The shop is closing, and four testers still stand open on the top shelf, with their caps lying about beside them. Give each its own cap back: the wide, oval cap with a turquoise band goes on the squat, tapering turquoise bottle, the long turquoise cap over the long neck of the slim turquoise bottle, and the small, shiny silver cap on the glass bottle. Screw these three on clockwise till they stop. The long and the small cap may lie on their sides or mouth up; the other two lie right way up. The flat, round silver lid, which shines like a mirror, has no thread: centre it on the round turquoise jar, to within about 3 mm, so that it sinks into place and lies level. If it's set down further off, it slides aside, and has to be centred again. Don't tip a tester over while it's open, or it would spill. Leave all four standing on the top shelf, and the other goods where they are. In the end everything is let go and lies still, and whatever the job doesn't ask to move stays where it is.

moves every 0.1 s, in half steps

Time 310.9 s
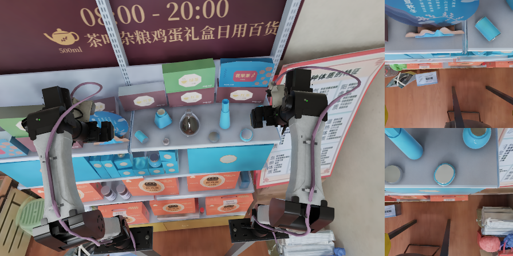C556 R563658361496587550600500508094 L416660349497589546600499507094

R486506500507494507460 L521518511496500498460
R472510500516490514460 L542538521493498495460
R460512501522486519473 L555550527491498493472
R453502502527482524492 L556554533491494493492
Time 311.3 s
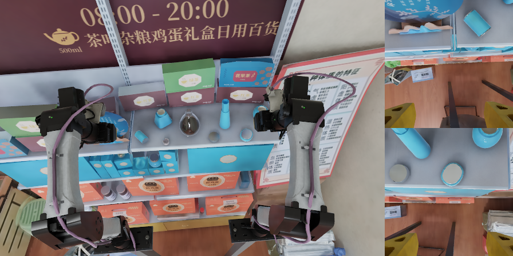C556 R560662360490585552599505511050 L423666351501591541600497504050

R451494508531478524500 L554552537491490495500
R450496512531478524500 L552550539493488495500
R448498512531476524500 L553550539492488497500
R448496512531474526500 L553552539492488497500
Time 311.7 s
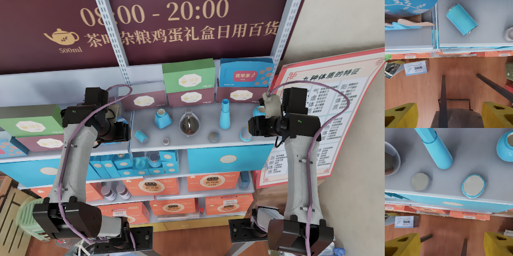C556 R554664360478577559597514519048 L431674355503593536600495506048

R448494512531474524500 L552550537492488497500
R448492512533472524500 L554552537492488499500
R446492509533472524500 L554554537492488499500
R447490507531472524500 L554552535492490501500
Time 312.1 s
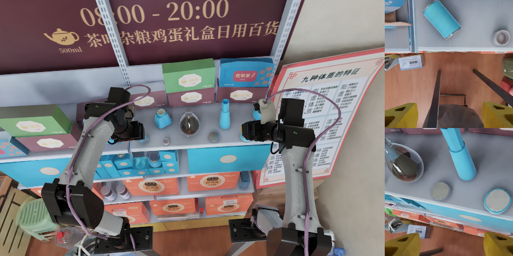C556 R547668361461566564592523533048 L442684361503596529600494508048

R449490508531470522500 L554554535492490501500
R447490507531470522500 L554554535494490503500
R447490505531470522500 L554554533494490503500
R445488503531468522500 L554554535494490503500
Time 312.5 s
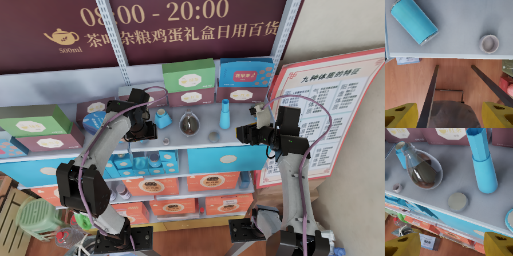C556 R541670362448554566585527545048 L452693366502597524599496510048

R445486503531468522500 L554552535496490503500
R445486501529468522500 L552546535498490504500
R456482498524474517500 L536524531499492504500
R462480497520478515500 L530514530501492504500
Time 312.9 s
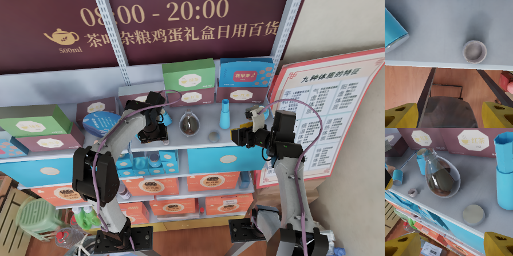C556 R536672362436543564577529557048 L460701369500598519599498513048

R466478496519480512500 L525510525503492504500
R467486494517480512500 L526514521501494504500
R470490494513482512500 L524516517499496504500
R473490492511484509500 L520512517
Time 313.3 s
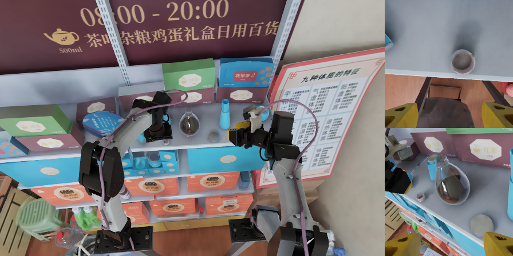C556 R533672363430537562572528564048 L463704372498598519599499514048

R477490493511486509500 L516508516
R477492493509486509500 L515506512
R479494493507486509500 L514506514501496504500
R479492493507486507500 L515508512
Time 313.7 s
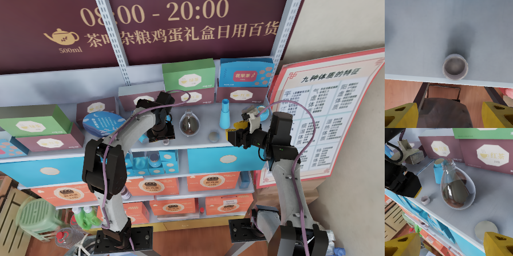C556 R531671363427532560568527568048 L466706373498598519599499515048

R481494494505488507500 L513506512
R483498494503490506500 L507504509
R487498492501492506500 L505498507
R489498493499494504500 L503496506
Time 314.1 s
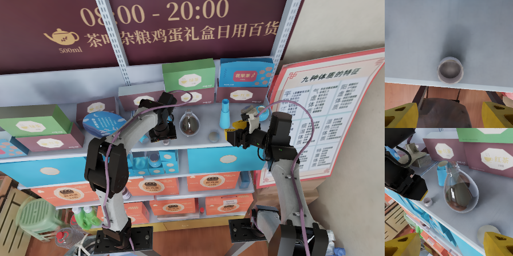C556 R530671363426530559567527570048 L467707374497598519599499516048

R489498493499494504500 L503496506
R489498493499494504500 L501498506
R491498495499496504500 L501498504
R495500495
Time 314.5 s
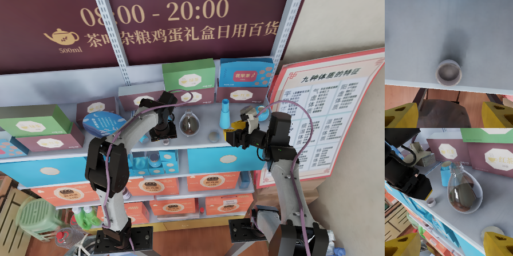C556 R529671362424529558565528571048 L467707375497598520599500516048

hold
hold
hold
hold
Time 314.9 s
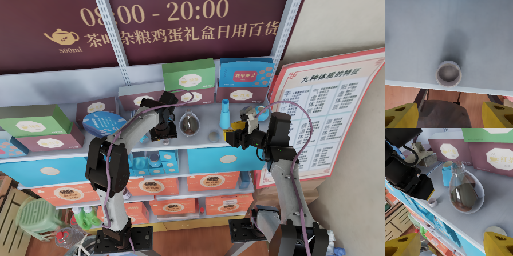C556 R529671362424529558564528571048 L467707375496598520599501516048

hold
hold
hold
hold
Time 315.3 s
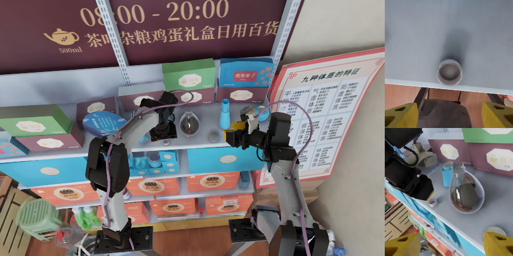C556 R528671362424529558564528571048 L467707374496598520599501516048

hold
hold
L495522505498500500510
L493540511498500500510
L490550513500500500506
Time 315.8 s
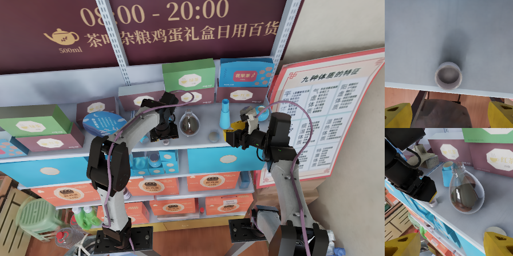C556 R528671362424529558564528571048 L467709375496598519599501516057

L491554511
L489546511
L490536513
L493528511
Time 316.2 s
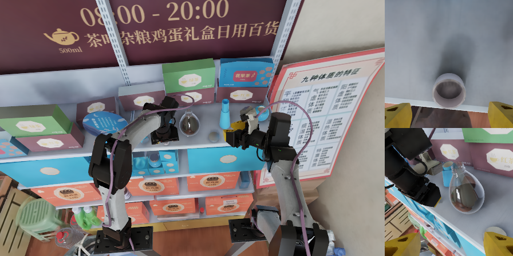C556 R528671362424529558564528571048 L467715376496598519599501517057

L495526507
L495526505
L496530503
L498530504
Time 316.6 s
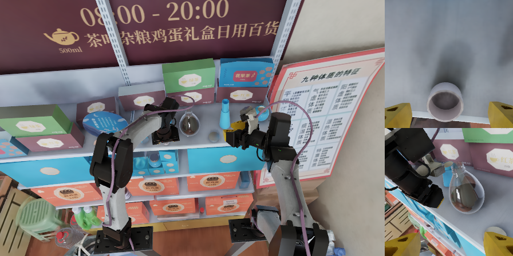C556 R528671362424529558564528571048 L467717377496598520599501517057

L498528504
L496522501
L496516499
L494512497
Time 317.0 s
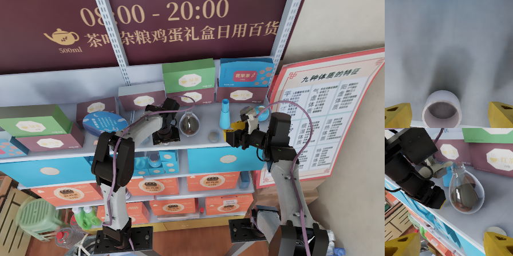C556 R528671362424529558564528571048 L468719378496598520599501517057

L495512495
L493512495
L493512495
L495510495
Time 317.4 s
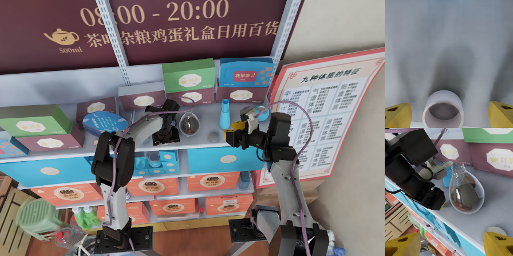C556 R528671362424529558564528571048 L467720377496598519599501517057

L496504499
hold
hold
hold
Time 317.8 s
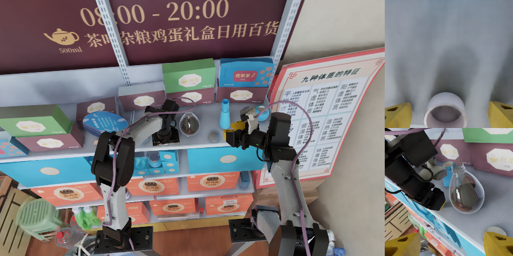C556 R528671362424529558564528571048 L467721378496598519599501516057

hold
hold
hold
L500494498498500500488
L500488500498500500488
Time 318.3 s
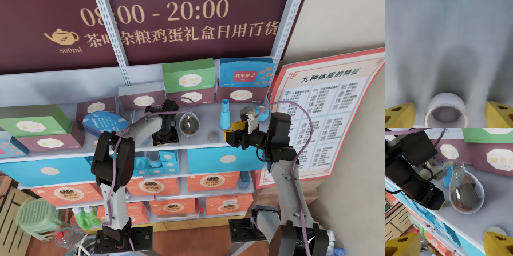C556 R528671362424529558564528571048 L467721378496598519599501516052

R480508499507486505500 L500488500498500500460
R460516499517474512500 L502488500500500500460
R444520499522462517500 L503488504500500498470
R437516500528456520500 L505488505502500498474
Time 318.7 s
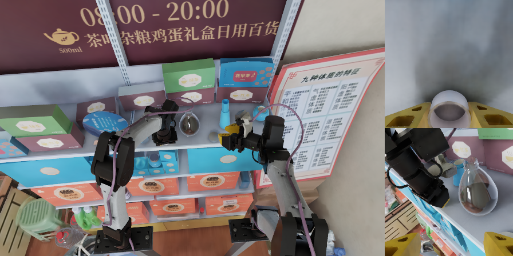C556 R523677361416524550555528579048 L466721377495598518599502516027

R439500502534454520500 L506458503503498494474
R440494498536452521500 L508428501505496489474
R456484496530464516500 L508428503507496489490
R456484494530462514500 L511428495513490477490
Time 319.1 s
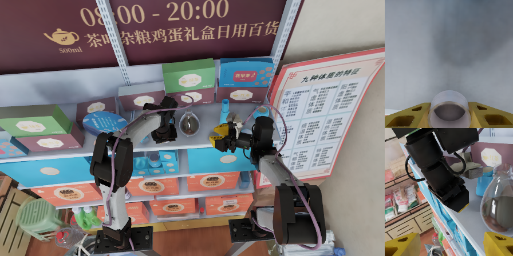C556 R515680362407511534536523591048 L467716377498598519599499517027

R452488494532458514500 L515432490518484468490
R444504493530452514500 L520440486520480456490
R442510493528450514500 L524448489522478450490
R443502491533450512500 L529454494523478446490
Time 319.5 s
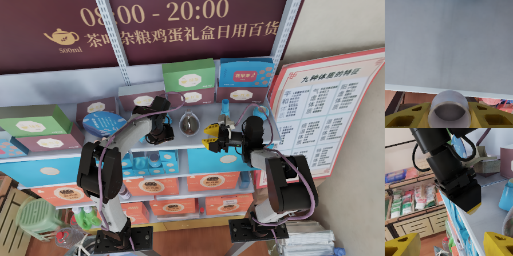C556 R506684362401503513513517598048 L468710374513596526595481525027

R443494491537448513500 L534452498525480445490
R462484495533464510500 L538448503525482443490
R485482494523478507500 L540444505528482441490
R499478494516490504500 L540440505528486439490
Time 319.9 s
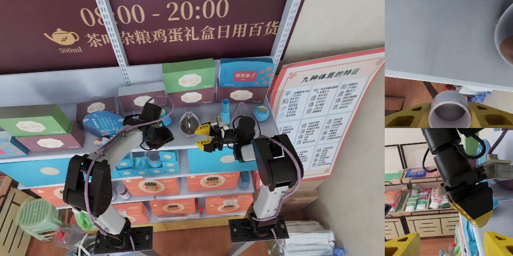C556 R500685361400498496496506600048 L470707371529589534587460531027

R500484500510496501500 L540438505526488439490
R501492504 L540434505526492437490
R501496506 L540432505526494437490
R501496506 L540432501526498437490
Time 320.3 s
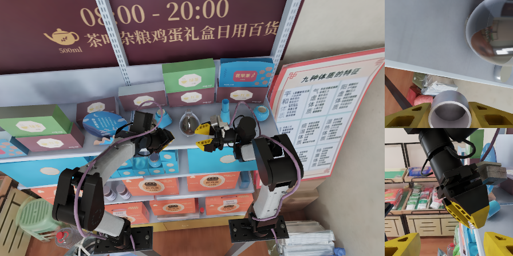C556 R500683360400497493493502600048 L473703368550575544568435533027

R501498506 L542426501528500435490
L542422499528504435490
L541418497528508435490
L541412495528514437490
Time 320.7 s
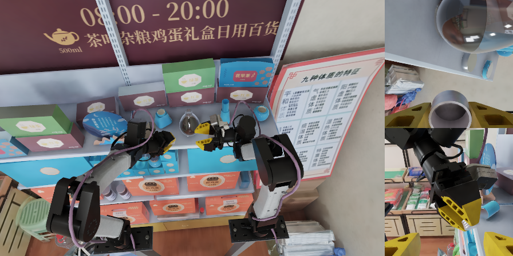C556 R500683360400498493493502600048 L477700367565558549550419530027

L541410491530516437490
L542408487530522439490
L540406483532526440490
L537404482531530445490
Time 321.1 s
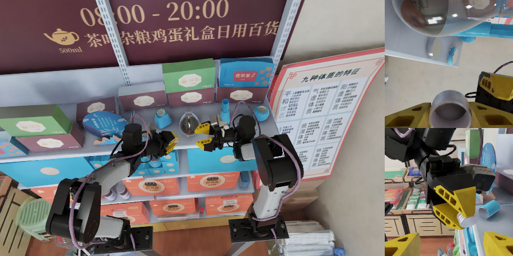C556 R500683360400498493493502600048 L482693364582532548525405520027

L533414480530530451490
L529428479525528461490
L525438477522526469490
L521442478521524476490
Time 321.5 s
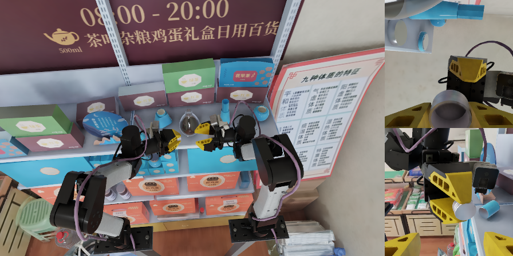C556 R500683360400498493493502600048 L485687363590513541509401511027

L517448480519522480490
L515456480516522482490
L513462479514520484490
L512466481514518486490
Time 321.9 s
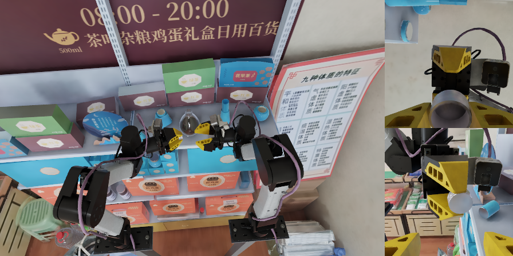C556 R500683360400498493493502600048 L487683362594505533502400507027

L508470483513514490490
L506476487511510493490
L503480488511506495490
L503484490509506495490
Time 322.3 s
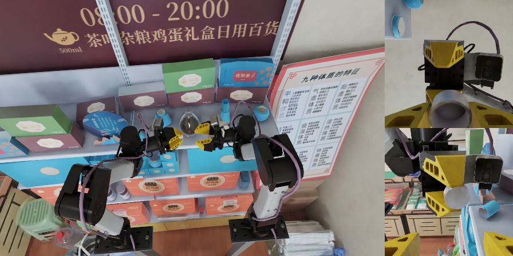C556 R500683360400498493493502600048 L488681361595501531500400505027

L503484490508504497490
L503488492506504497490
L501490492506504499490
L501492494
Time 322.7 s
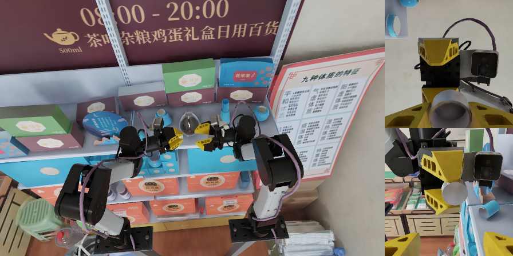C556 R500683360400498493493502600048 L488680360596500529499400503027

L501496496
hold
hold
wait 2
R480488501500500500506
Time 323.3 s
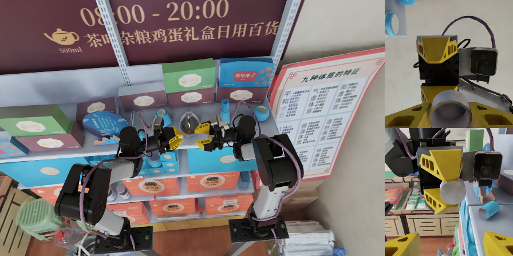C556 R500683361400498493493502600049 L488680360596499528499400502027

R463480503500500500506
R459478505
R459490505
R467502506492502499500
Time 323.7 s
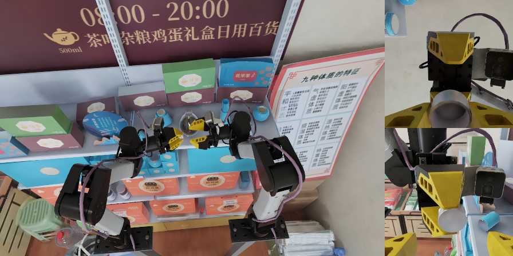C556 R494678361400497492492499600053 L488680360596499528499400502027

R469506506492502499500
R475506505494502497500
R477508505
R479510503
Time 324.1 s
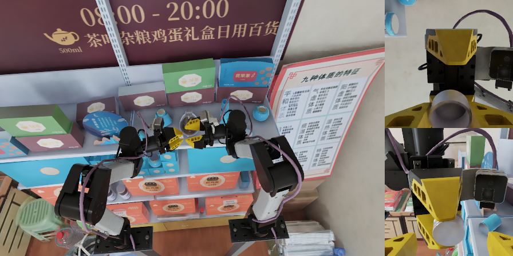C556 R491678361400497492492501600053 L488680360596499528499400502026

R478508499
R478506499
R480504499
R488504500
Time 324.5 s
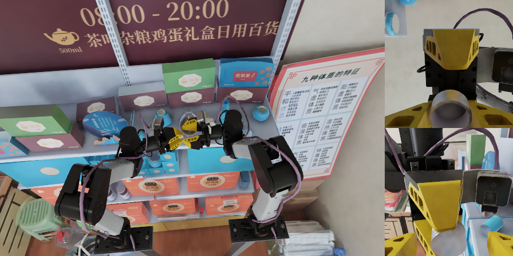C556 R488678361400498492492501600053 L488680360596499528499400502026

R492506501
R496506499
R496506499
R496506499
R496504499
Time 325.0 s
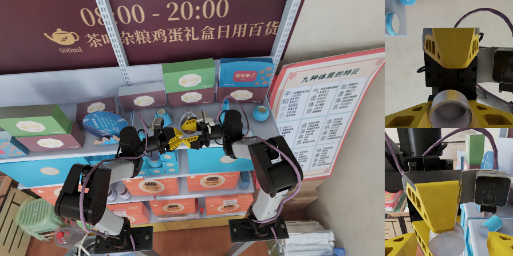C556 R487678361400498493493502600053 L488680360596499528499400502026

R496504499
R496504499
hold
hold
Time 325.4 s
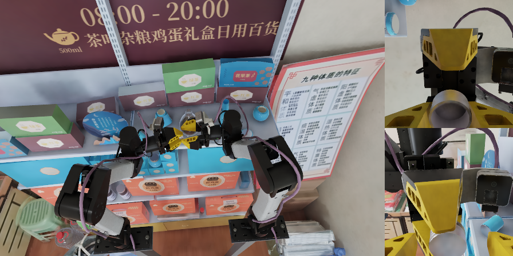C556 R487679361400498493493502600053 L488680360596499528499400502026

hold
hold
R500502500500500500460
R500502500500500500460
R500502500500500500466
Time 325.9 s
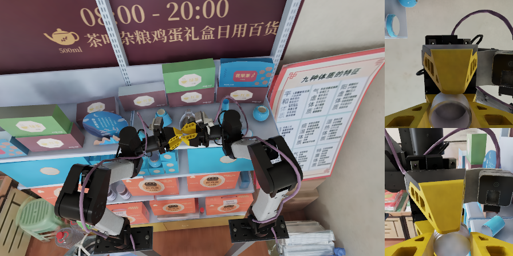C556 R487679360400498492492502600026 L488680360596499529499400502026

R502502502500502500474
R502502502500502500474
R502502502500502500474
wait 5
R530502504500504500490 L502498498500500500522
R560500506502506500490 L502498498500500500522
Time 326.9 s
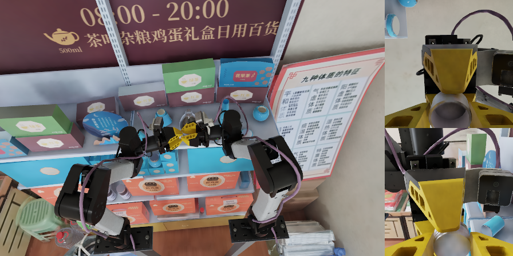C556 R488679361400498494494502600026 L488680360596499529499400501037

R564500504502506500490 L500498498500500500519
R563492494506512497490 L470500500
R555482481511516493490 L440504498
R545484478511514491490 L436504498
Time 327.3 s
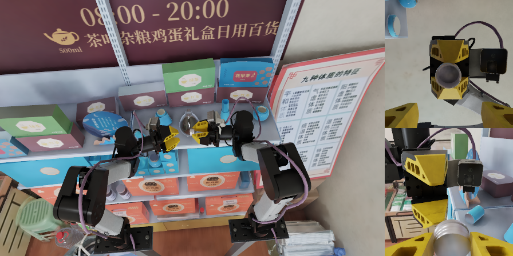C556 R497678363400499503503499600026 L484679360596499529499400501047

R548492488512522487490 L460502495543500512500
R549508494506530481490 L489500493589502526500
R555516495503534474490 L501498492626502538500
R557512495506536469490 L500500498648498543500
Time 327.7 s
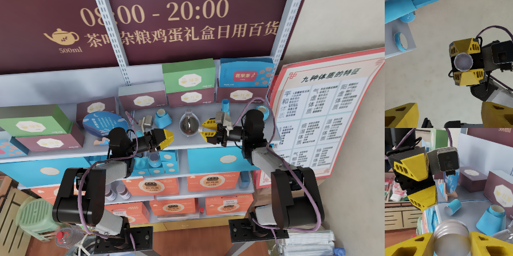C556 R505674363402504520519487597026 L479679359596499529507404472047

R557518495503532462490 L500500500655496546500
R557516497501530460490 L500500502661496547500
R557512497502526456490 L499516522628484540540
R556512491500522454490 L498532544593470530540
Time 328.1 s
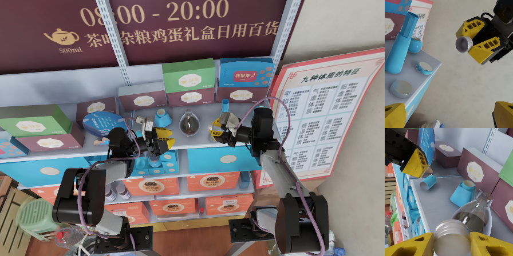C556 R515673364412523541536474590026 L479680360596498530526456414076

R554512487498518451490 L498546562564458522528
R554512485496514449490 L499556574546452516508
R555510483497510447490 L498552580542448515500
R555508481495506447490 L493546584541446513500
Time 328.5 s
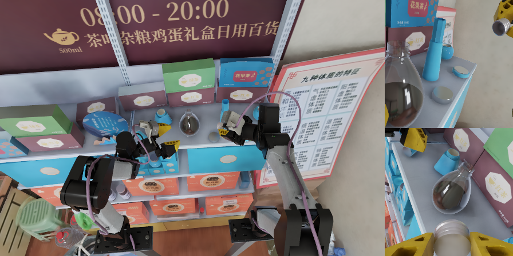C556 R524673365426543551536462585026 L480689369589499546545479413094

R553508481493502447490 L491544584538444515500
R551510480488498448490 L488540581537444513500
R537516480486496464490 L488522563531456510500
R537516479484494464490 L487504543524470505500
